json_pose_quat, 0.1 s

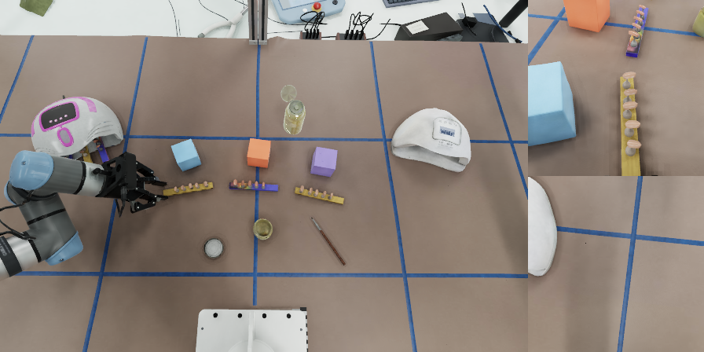R 459 -802 223, 0 1 -100, 12 -99 -1, 88. L 425 257 22, 11 -59 -80, -98 -18 0, 38. Camera 187 -15 796, 35 -2 -94, 0 -100 2
{"right": {"position": [0.459, -0.802, 0.223], "rotation": [0.007, -0.998, -0.059, 0.001], "gripper": 0.088}, "left": {"position": [0.425, 0.257, 0.022], "rotation": [0.203, 0.728, -0.607, 0.244], "gripper": 0.038}}

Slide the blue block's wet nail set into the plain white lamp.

{"left": {"position": [0.425, 0.254, 0.018], "rotation": [0.204, 0.728, -0.607, 0.245], "gripper": 0.034}}
